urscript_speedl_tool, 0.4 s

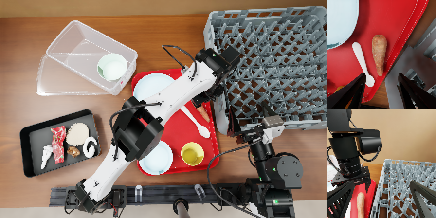R 243 567 180, -20 -1 98, 98 -2 20, 94. L 141 693 258, 8 100 0, 87 -7 49, 55. Camera 789, 0 95 30, 100 0 0

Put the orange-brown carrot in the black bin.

speedl(in_tool([0.000, 0.000, 0.000, 0.00, 0.00, 0.00]), a=5) # right
rq_move(0) # right
speedl(in_tool([0.015, -0.003, 0.023, 0.01, 0.00, -0.02]), a=5) # left
rq_move(104) # left
